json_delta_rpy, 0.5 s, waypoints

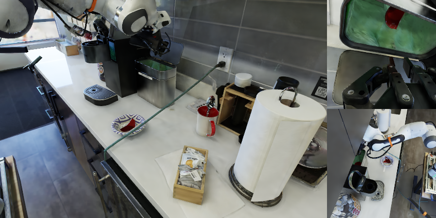R 827 190 267, 48 31 -82, -43 90 9, 25. Camera 248 -577 540, 53 66 -54, 78 -62 1

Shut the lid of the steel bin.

{"arm": {"position": {"x": -21.4, "y": -9.6, "z": 26.7}, "rotation": {"roll": 1.0, "pitch": -4.3, "yaw": 0.5}}}
